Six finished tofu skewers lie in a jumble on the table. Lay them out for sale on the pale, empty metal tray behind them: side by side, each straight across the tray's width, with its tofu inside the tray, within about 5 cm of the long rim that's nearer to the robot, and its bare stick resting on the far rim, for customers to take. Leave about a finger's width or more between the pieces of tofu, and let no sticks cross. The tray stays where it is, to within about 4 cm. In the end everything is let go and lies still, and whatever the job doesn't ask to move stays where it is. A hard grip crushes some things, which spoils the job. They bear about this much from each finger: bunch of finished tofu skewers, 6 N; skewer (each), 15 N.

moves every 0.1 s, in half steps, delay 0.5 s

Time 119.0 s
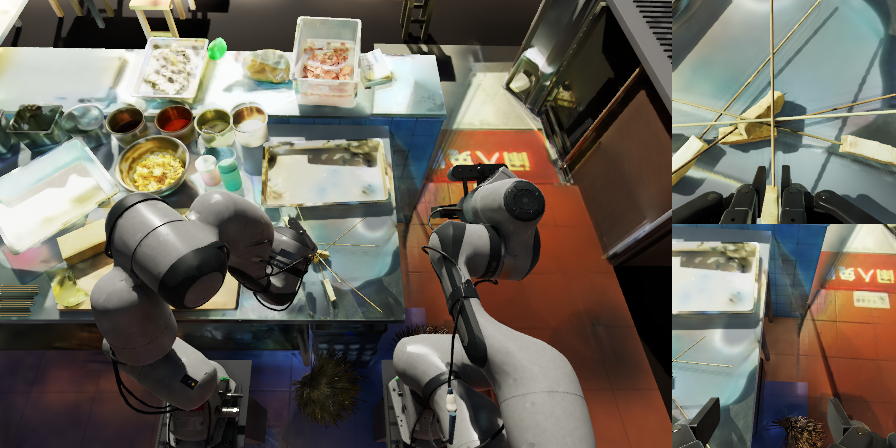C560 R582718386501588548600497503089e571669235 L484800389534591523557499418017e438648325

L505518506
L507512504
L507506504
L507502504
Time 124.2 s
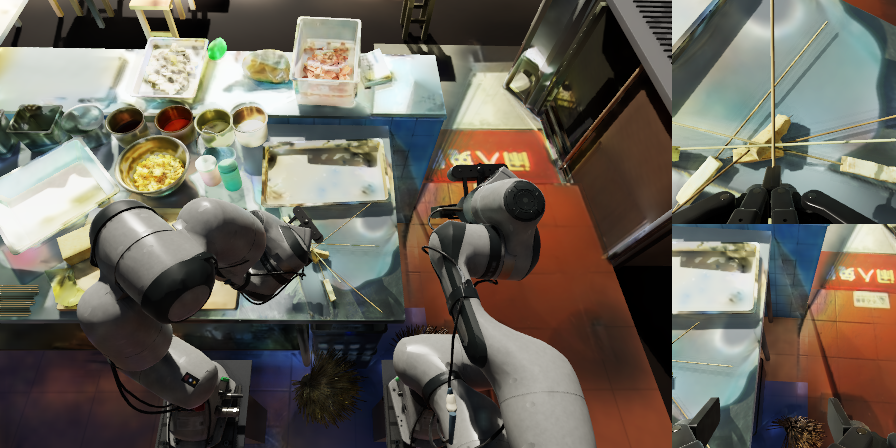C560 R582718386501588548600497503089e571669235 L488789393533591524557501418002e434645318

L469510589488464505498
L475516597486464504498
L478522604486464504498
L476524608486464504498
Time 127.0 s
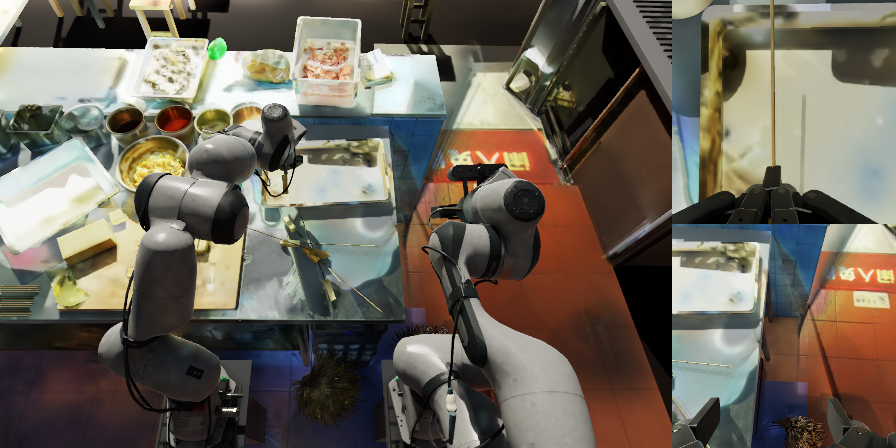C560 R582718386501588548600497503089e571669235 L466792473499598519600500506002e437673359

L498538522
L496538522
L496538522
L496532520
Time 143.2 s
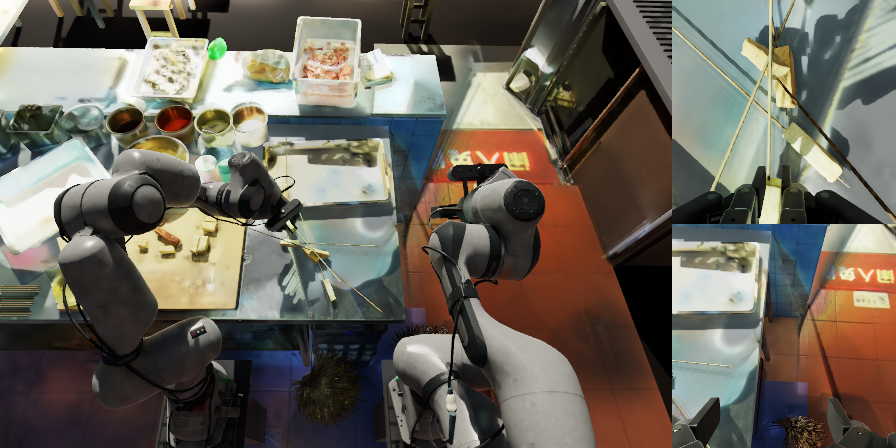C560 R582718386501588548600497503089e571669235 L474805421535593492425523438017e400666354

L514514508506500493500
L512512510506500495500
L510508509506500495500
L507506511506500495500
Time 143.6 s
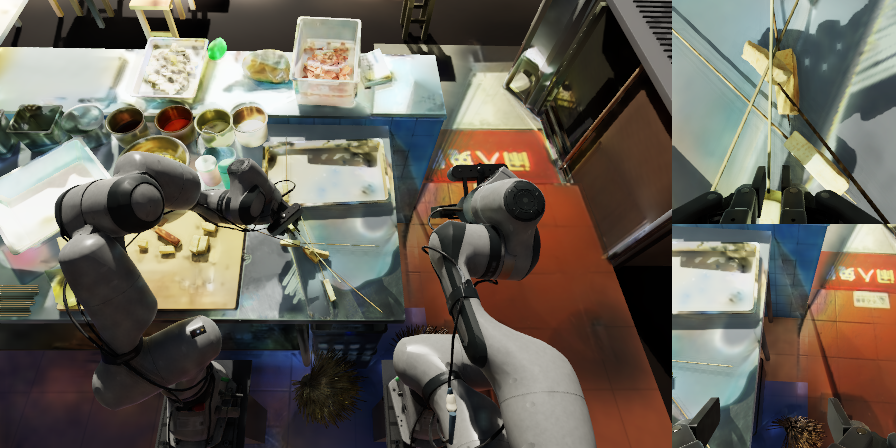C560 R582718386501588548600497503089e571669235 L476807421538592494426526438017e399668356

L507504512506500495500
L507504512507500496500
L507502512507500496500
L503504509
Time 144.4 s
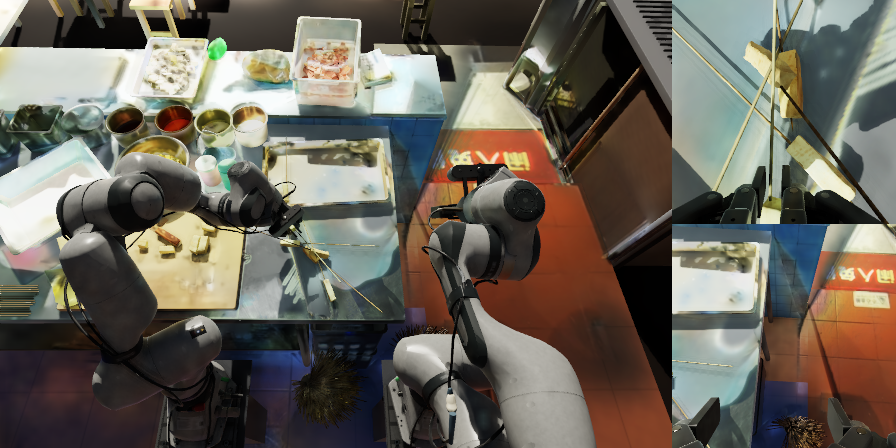C560 R582718386501588548600497503089e571669235 L477808421540592495427528437017e399669357

L501498498499500502490
L498498499499500502493
hold
L496498501
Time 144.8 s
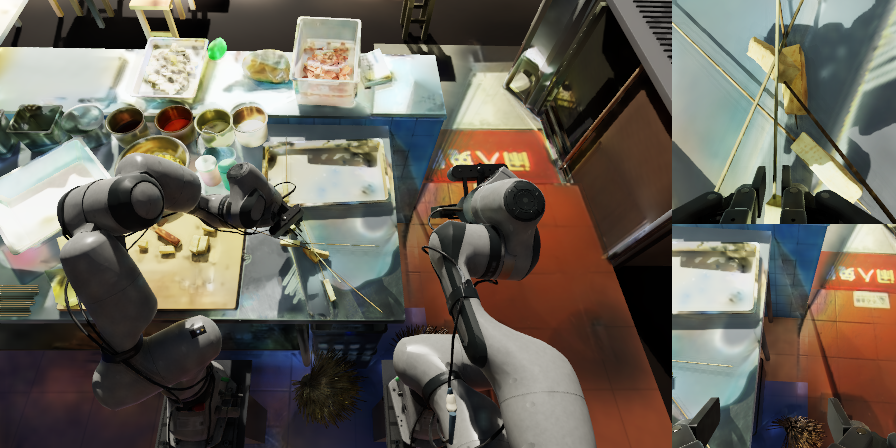C560 R582718386501588548600497503089e571669235 L478809422541591497428530438017e398670358

L498496501
L498496501
L498496501
L498496501
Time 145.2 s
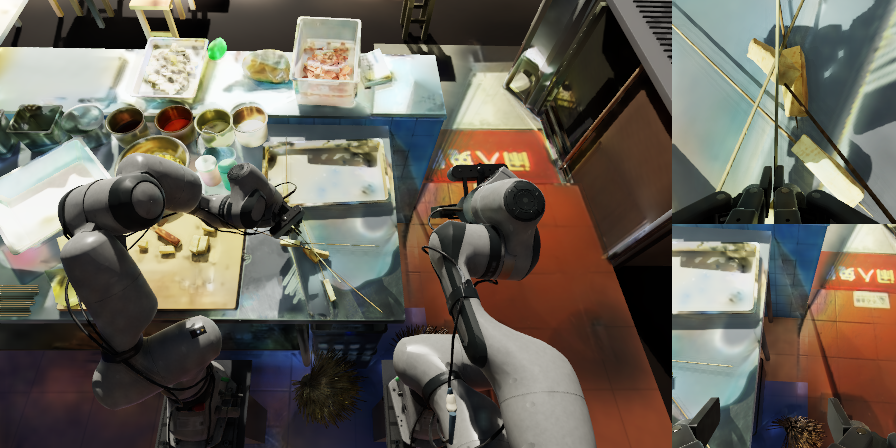C560 R582718386501588548600497503089e571669235 L478809421541591496427530438007e398670358

L498496501
hold
hold
hold
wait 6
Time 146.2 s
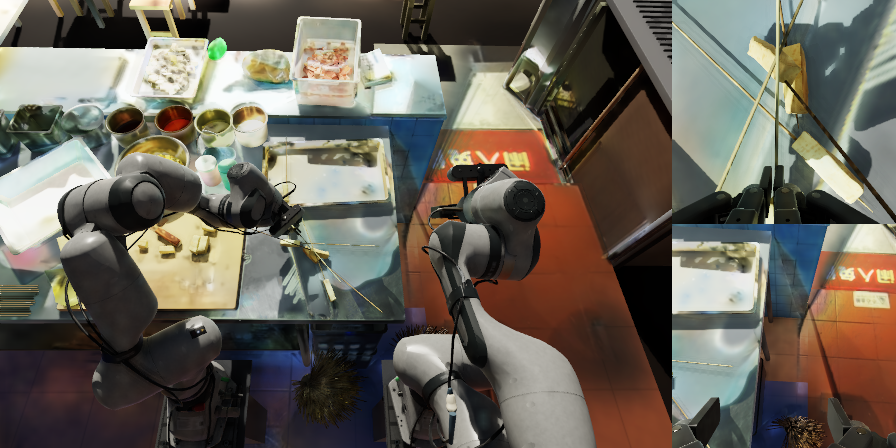C560 R582718386501588548600497503089e571669235 L478809422541591497427530438007e399670358

hold
hold
hold
hold
L500500500500500500495
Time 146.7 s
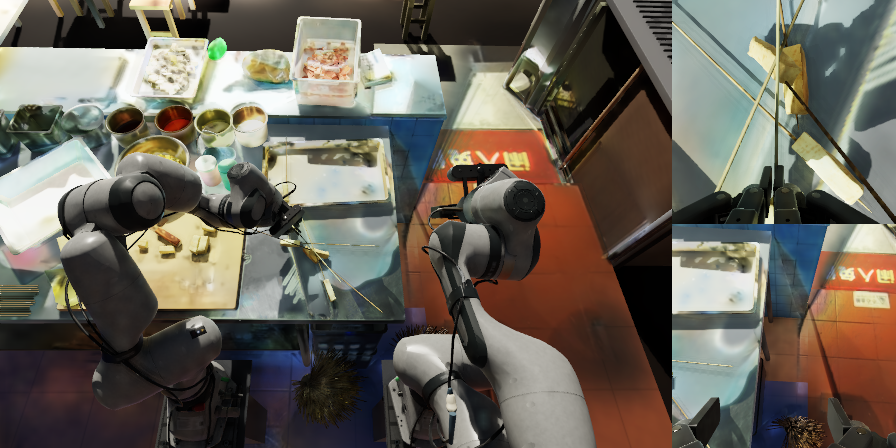C560 R582718386501588548600497503089e571669235 L478809422541591497428530438007e399670358

L500500500500500500495
hold
hold
hold
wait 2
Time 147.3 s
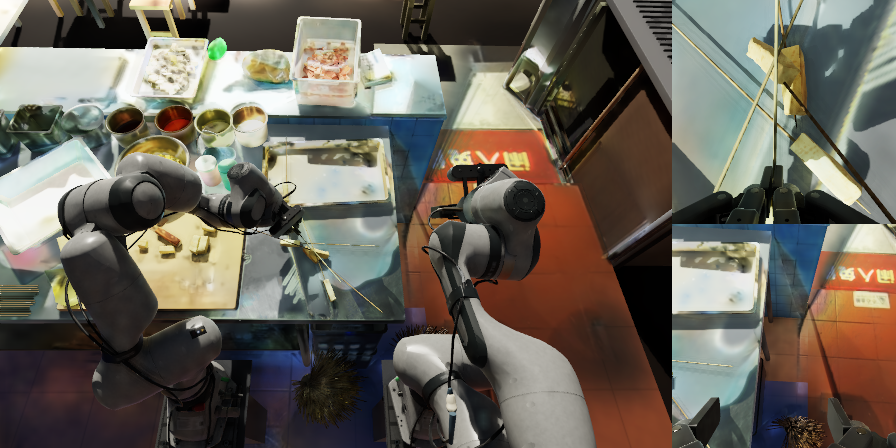C560 R582718386501588548600497503089e571669235 L478809421540591496427530438004e399669357

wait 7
L500474500
L500448500
L500406500
L500370500
L494348500500496500498
L488340499502494501498
L486372506501478504498
L485410514500464508498
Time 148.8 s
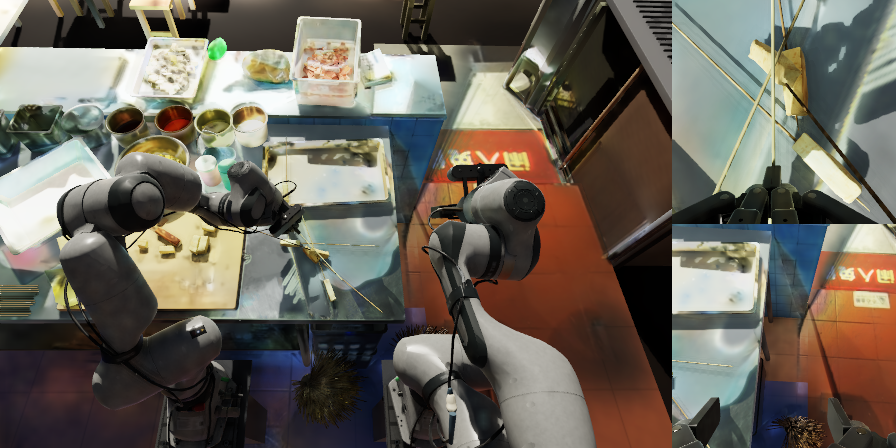C560 R582718386501588548600497503089e571669235 L478806422540591496427529438002e399668356

L486452519497454510498
L491474522495450509498
L493488529496448507498
L495494538498448508498
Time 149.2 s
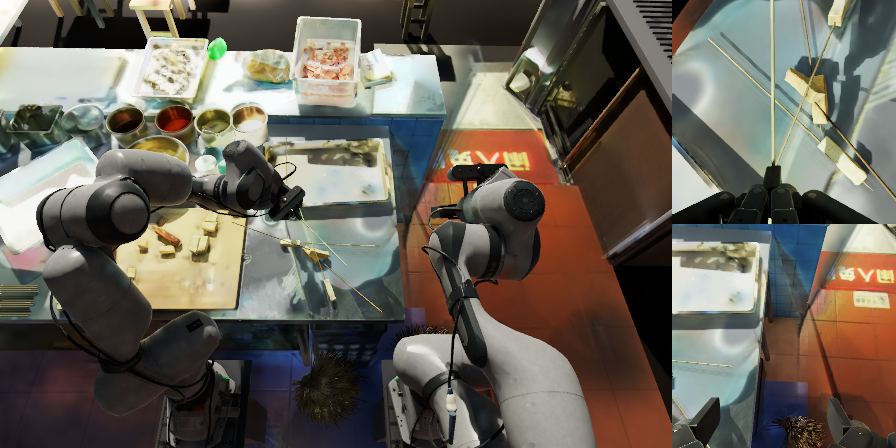C560 R582718386501588548600497503089e571669235 L480785424542591497429530436002e398659346

L498496549498446506498
L499496554501446504498
L500496556501446504498
L498500556501446504498
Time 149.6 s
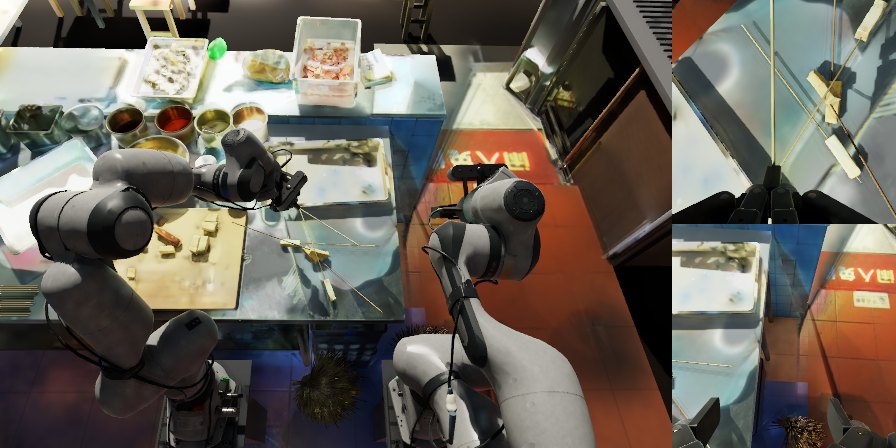C560 R582718386501588548600497503089e571669235 L478776427537593502443525421002e404652339

L498502556499446504498
L499504554499448504498
L499506554497448503498
L497508553498448501498
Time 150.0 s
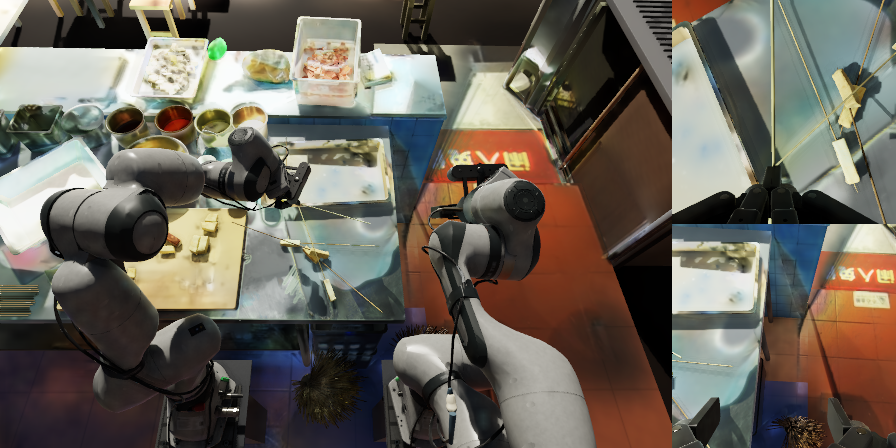C560 R582718386501588548600497503089e571669235 L478776431532594508466519408002e410651338

L497512551496448501498
L498516549494448500498
L500520550494448500498
L500524548492450500498
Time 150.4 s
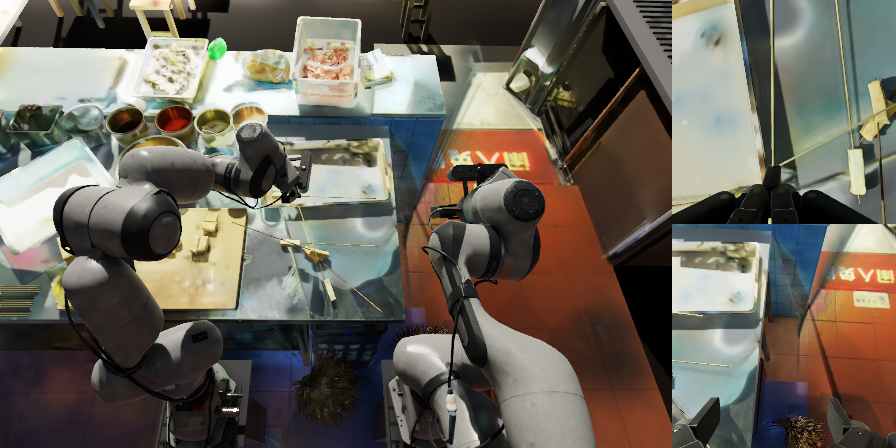C560 R582718386501588548600497503089e571669235 L479776437526596513492516402002e415652339

L502530549490450499498
L502532551488450499498
L502536551488450499498
L501538552488450499498
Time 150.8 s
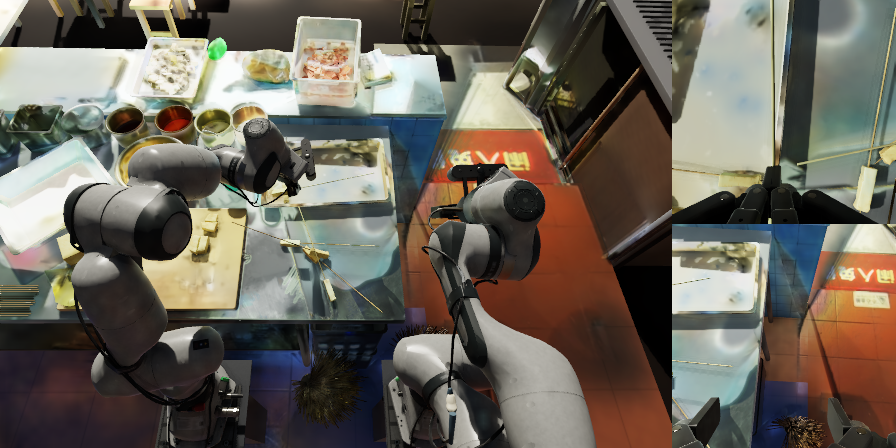C560 R582718386501588548600497503089e571669235 L478774443521596518520514403002e419652340

L499538552488450499498
L499540552488450497498
L499540554488450497498
L499540554490448497498
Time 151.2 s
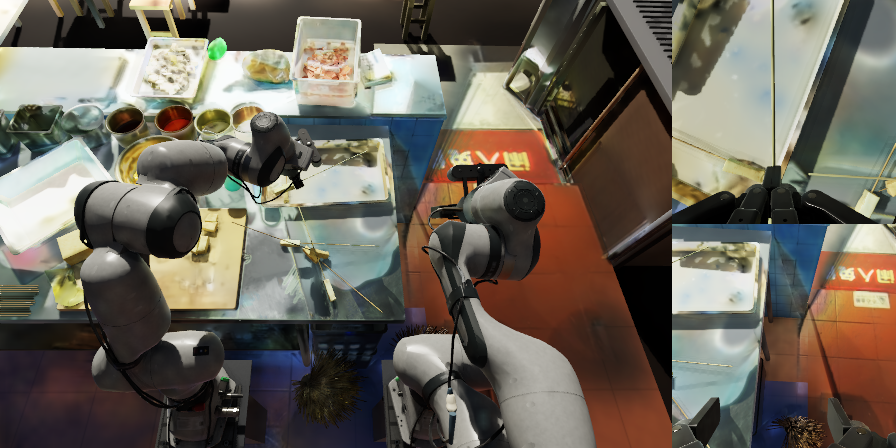C560 R582718386501588548600497503089e571669235 L479773449516597520546511412002e422654342

L499542554490448497498
L499542552491448495498
L499544552492448498498
L497546553494448500498
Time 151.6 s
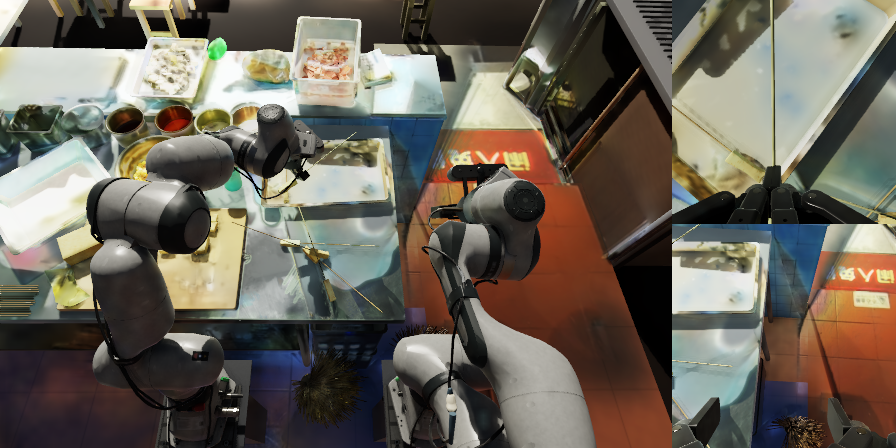C560 R582718386501588548600497503089e571669235 L479773454513597519568505427002e425657346

L499550554494448500498
L498554556495448503498
L496562557495448503498
L495568559494448505498
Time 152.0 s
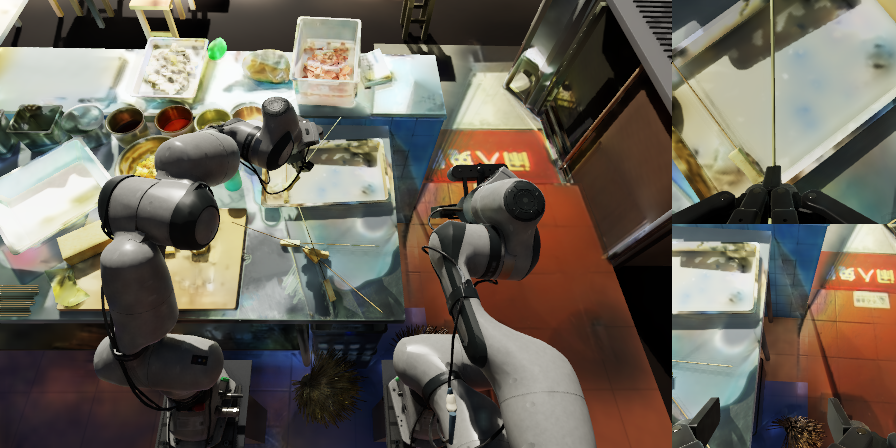C560 R582718386501588548600497503089e571669235 L479773460510598519586501448002e427660349

L493592560495450503498
L492612562497454503498
L491610552497466503498
L491616543496482505498
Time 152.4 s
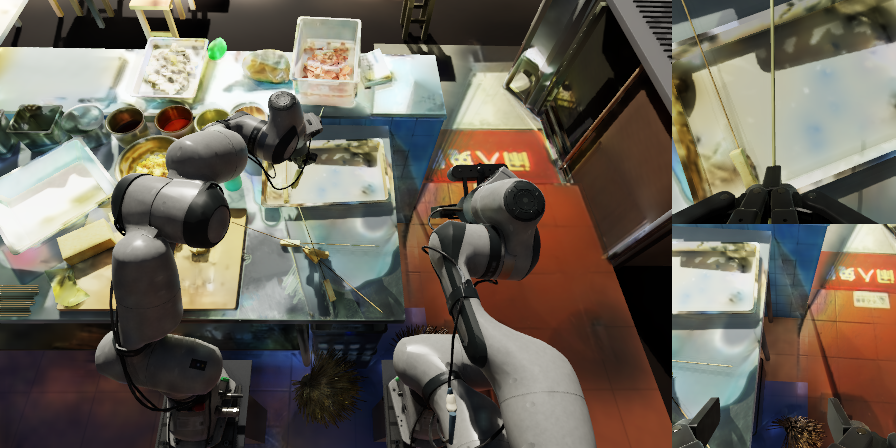C560 R582718386501588548600497503089e571669235 L480774466507598520597499474002e431663353

L490612535498492506498
L489606530
L488598526
L488586526
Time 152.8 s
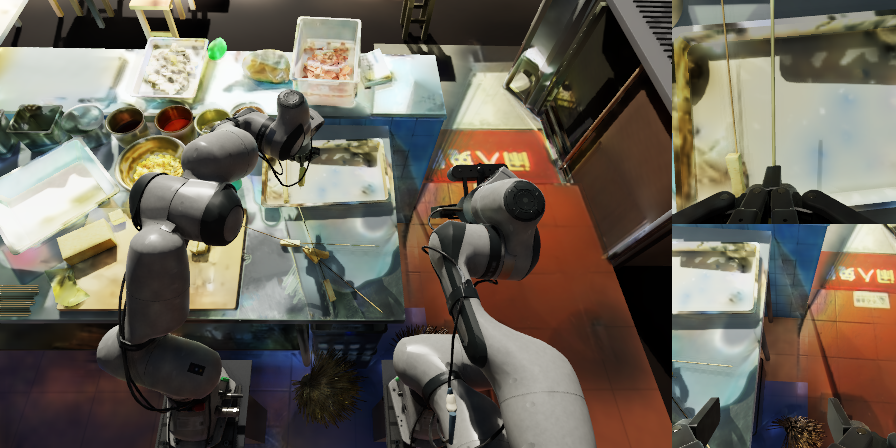C560 R582718386501588548600497503089e571669235 L481781472502598519600498502002e436671358

L491578524
L491572524
L491570524
L489568522
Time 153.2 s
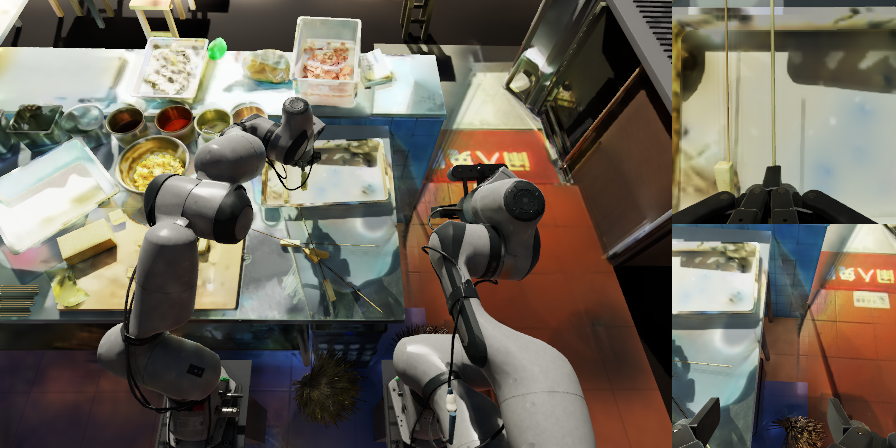C560 R582718386501588548600497503089e571669235 L481790474500599517600499506002e438677362

L489568522
L489568522
L490566520
L490560520
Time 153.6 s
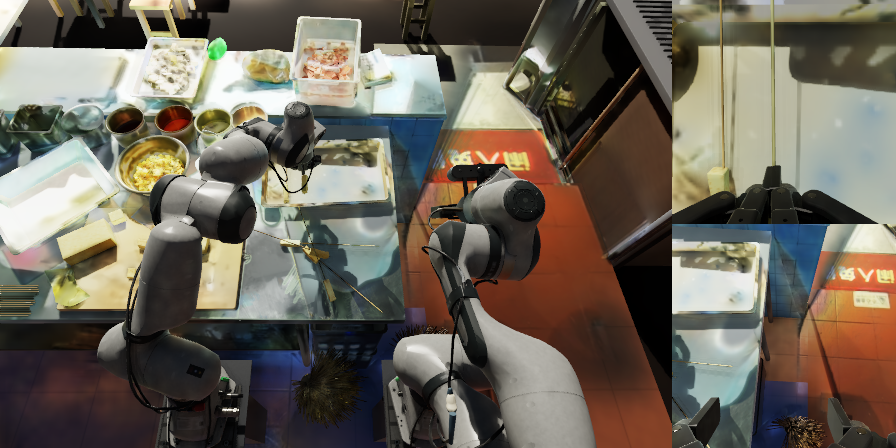C560 R582718386501588548600497503089e571669235 L481795475499599516600500507002e439680364

L490554518
L489550517
L489548517
L489548516
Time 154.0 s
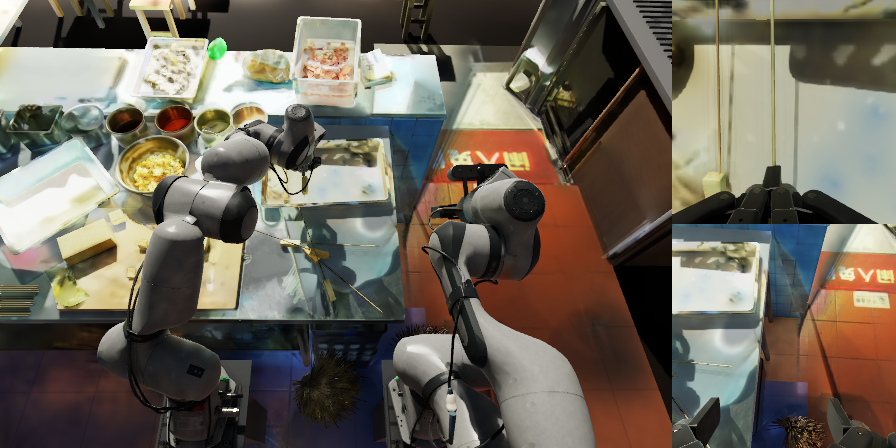C560 R582718386501588548600497503089e571669235 L481798476499599516600500507002e439682365

L490546512
L493534508
L496518507
L496502505
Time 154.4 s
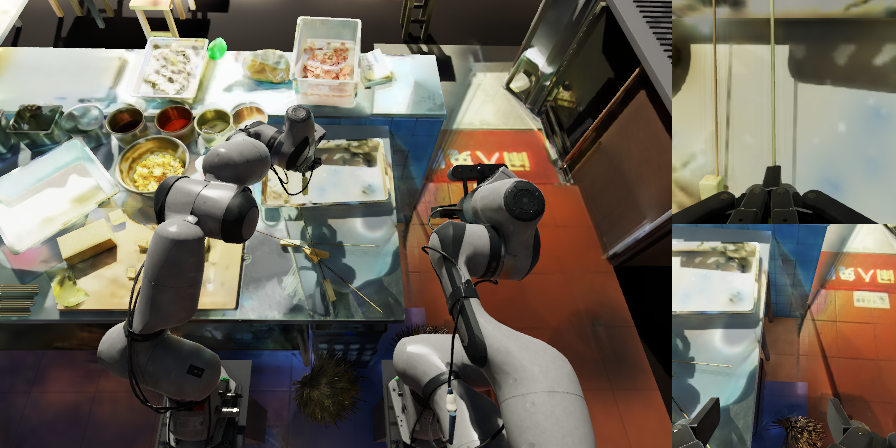C560 R582718386501588548600497503089e571669235 L481799476499599517600500507002e440683366

L499492502
L502490499
L504492495
L503496490
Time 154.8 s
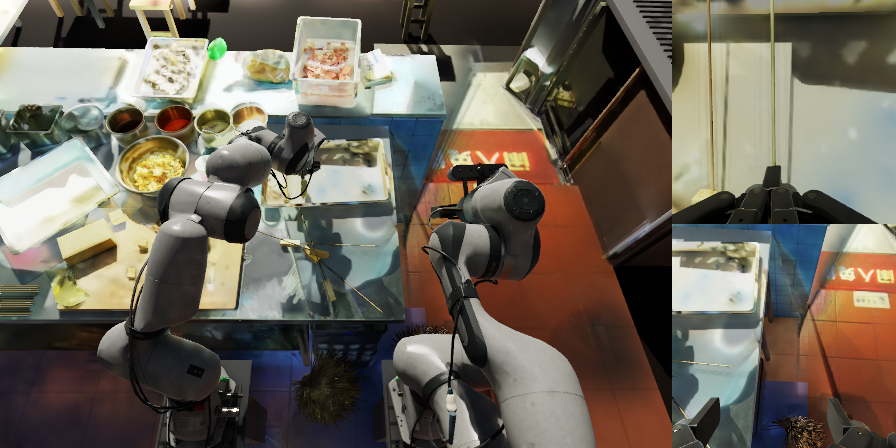C560 R582718386501588548600497503089e571669235 L480805477498598518600501506002e440687367

L501498490
L498498491
L497498491
L497498491
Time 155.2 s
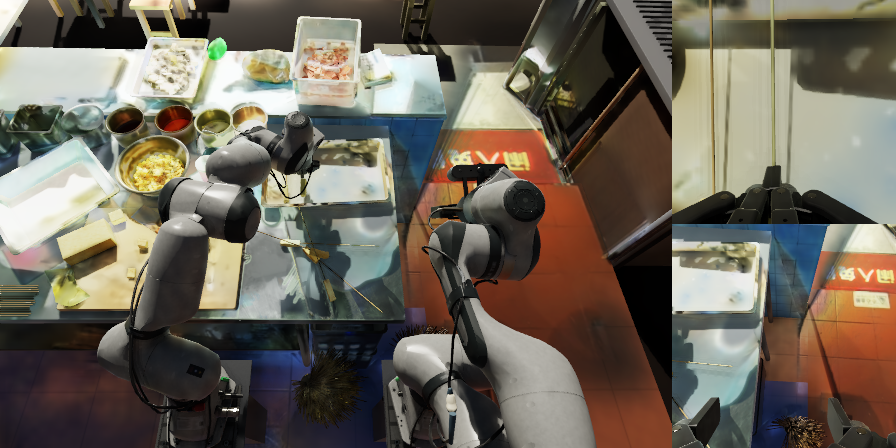C560 R582718386501588548600497503089e571669235 L479805479498598519600501506002e440688368

L497498491
L497498491
L497498491
L496496493
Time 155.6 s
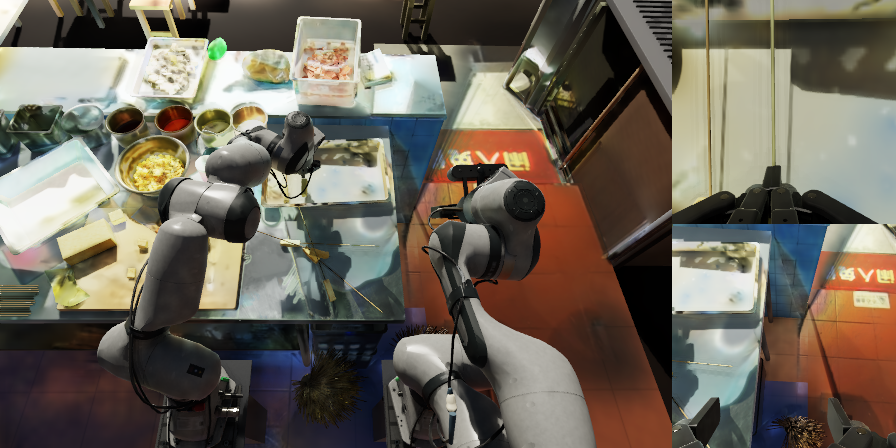C560 R582718386501588548600497503089e571669235 L480805479499598519600500506002e440688368

L497496495
L497496495
hold
hold
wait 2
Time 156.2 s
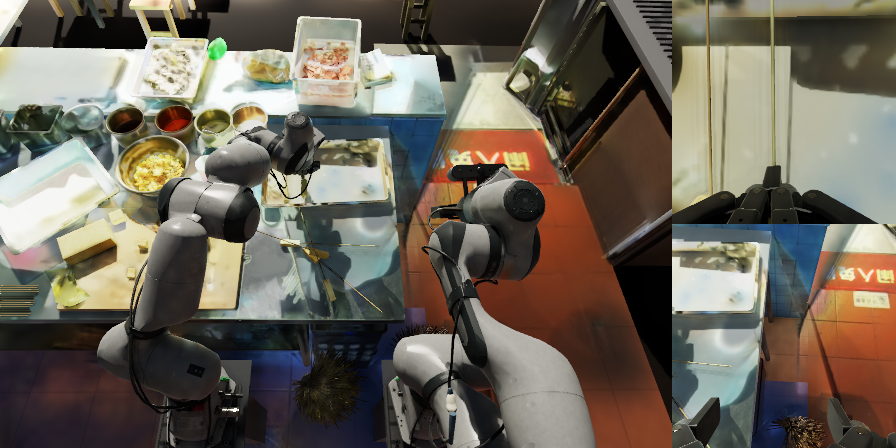C560 R582718386501588548600497503089e571669235 L480805478499598518600500506002e439687368

hold
L500510506
L500520508
L501528511
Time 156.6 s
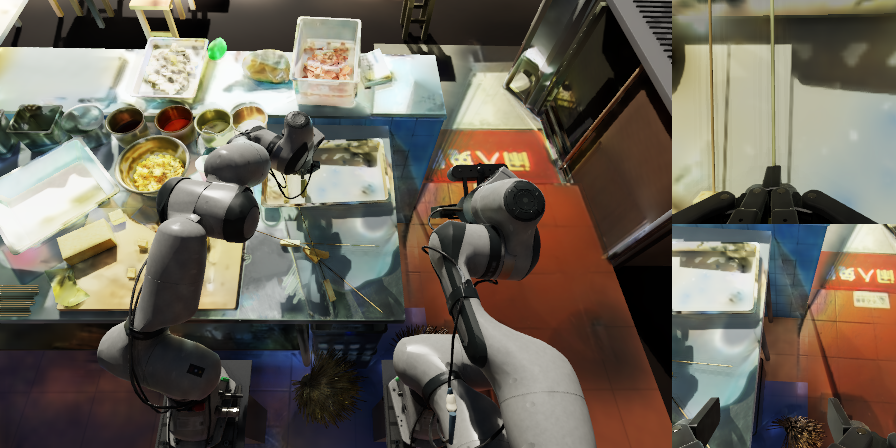C560 R582718386501588548600497503089e571669235 L480805478498598518600500506002e439687367

L502534515
L503536518
L504536520
L505528525
L507522527
L509516528
L509514528
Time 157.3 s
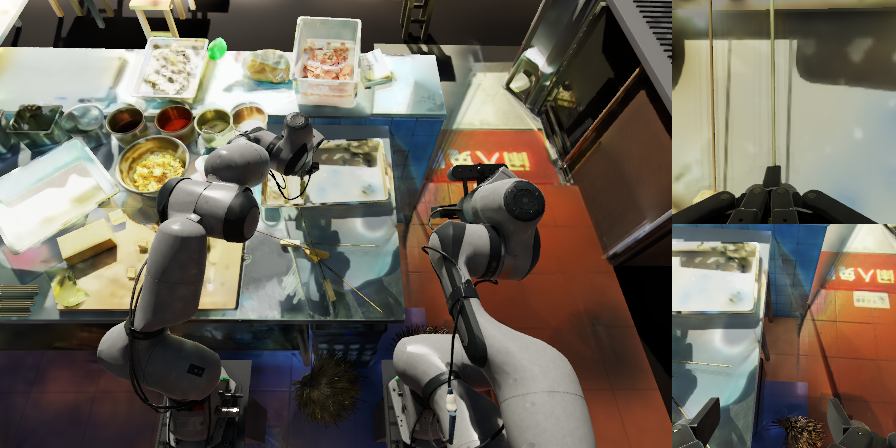C560 R582718386501588548600497503089e571669235 L479806477498599517600501506002e439687368

L509514528505500497515
L509514528505500497515
L507512525503502497512
L506510521
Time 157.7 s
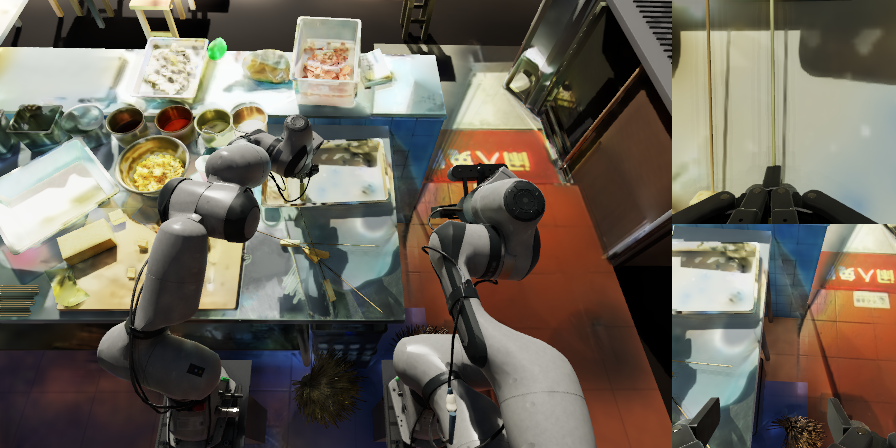C560 R582718386501588548600497503089e571669235 L478809476498599516600501506002e439688368

L506504514
L506500508
L505498504
L504496499
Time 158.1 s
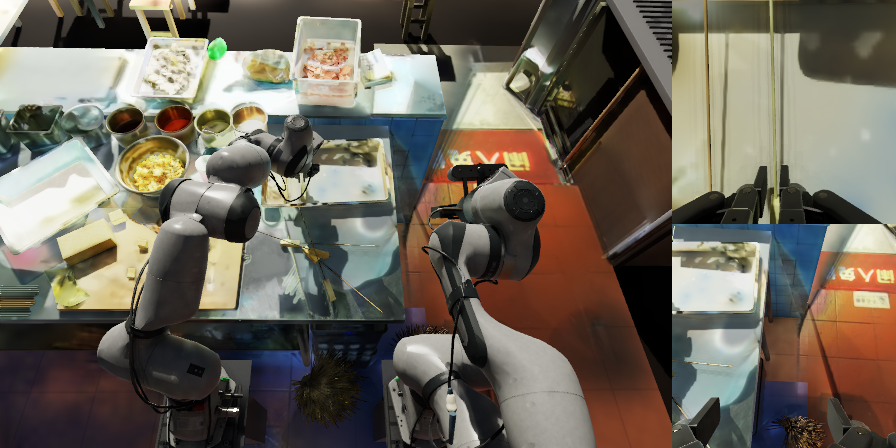C560 R582718386501588548600497503089e571669235 L479810478498599517600501506017e439690369

L504496495
L502498494
L502498494
L500474494
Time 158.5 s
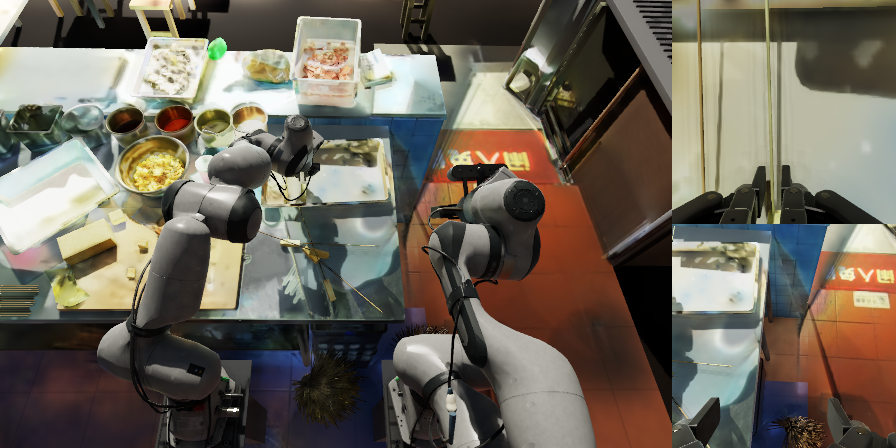C560 R582718386501588548600497503089e571669235 L479811480499598518600501506017e440692370

L500448494
L501408484500498500500
L503376470
L505390433497494503500
